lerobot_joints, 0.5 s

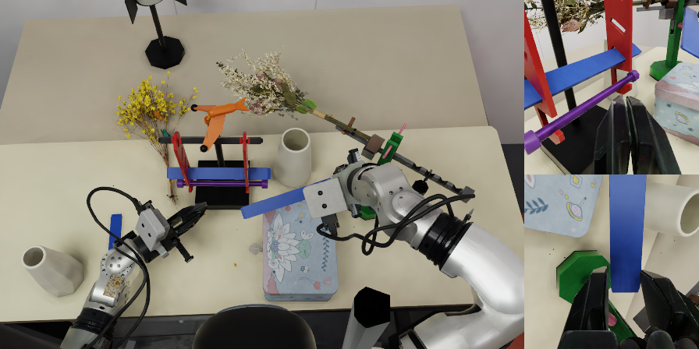R joints -111 -83 93 -20 24 25 51, 326 -146 174, 46 15 -87, 83 27 49, 22. L joints -17 50 -18 0 -46 -11 -34, 316 95 118, 58 -81 4, -81 -58 -7, 0. Camera -9 -3 864, 46 -2 -89, -5 -100 -1
{"right_j1.pos": -111.3, "right_j2.pos": -82.6, "right_j3.pos": 93.1, "right_j4.pos": -20.3, "right_j5.pos": 23.8, "right_j6.pos": 24.5, "right_j7.pos": 51.0, "right_grip.pos": 26, "left_j1.pos": -17.0, "left_j2.pos": 50.3, "left_j3.pos": -17.8, "left_j4.pos": 0.4, "left_j5.pos": -45.8, "left_j6.pos": -11.0, "left_j7.pos": -34.1, "left_grip.pos": 0}

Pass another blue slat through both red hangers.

{"right_j1.pos": -106.6, "right_j2.pos": -82.3, "right_j3.pos": 91.9, "right_j4.pos": -14.7, "right_j5.pos": 28.8, "right_j6.pos": 30.4, "right_j7.pos": 40.5, "right_grip.pos": 0, "left_j1.pos": -18.0, "left_j2.pos": 33.4, "left_j3.pos": -20.8, "left_j4.pos": 6.9, "left_j5.pos": -50.5, "left_j6.pos": -12.8, "left_j7.pos": -27.5, "left_grip.pos": 0}
